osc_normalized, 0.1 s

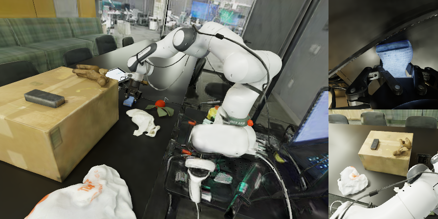R 630 -292 11, 6 37 -93, -99 14 0, 58. Camera 162 653 629, 18 -83 -53, -95 -29 14

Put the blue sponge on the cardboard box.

[0.000, 0.000, 0.000, 0.000, -0.005, -0.001, 0.61]
